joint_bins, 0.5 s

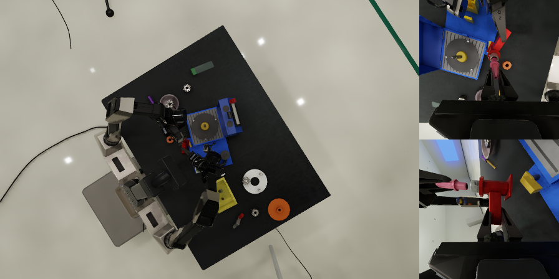R joints 41 110 -82 11 43 30, 272 60 112, -30 89 -36, 4 -36 -93, 22. L joints -36 86 -94 60 -10 59, 298 141 189, 0 -44 -90, -100 1 0, 14. Camera 382 -31 1459, 3 5 -100, 85 -52 0

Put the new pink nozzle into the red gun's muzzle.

128 128 128 128 128 128 0 128 129 130 126 128 128 0
